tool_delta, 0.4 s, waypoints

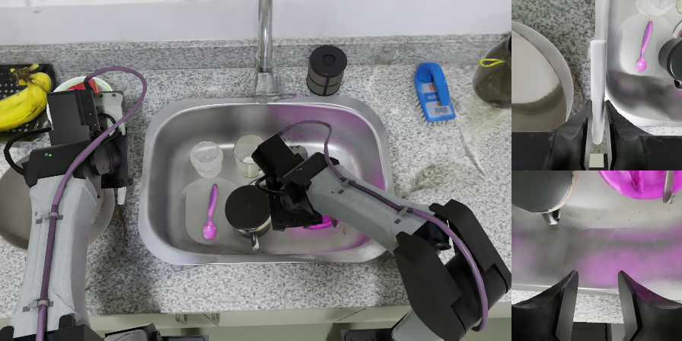R 76 830 253, -2 98 19, 99 -1 13, 43. L -246 705 308, -3 86 50, 100 1 4, 13. Camera 1024, 0 91 41, 100 0 0

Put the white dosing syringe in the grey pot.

R484433574500494499499 L485351492497494502487
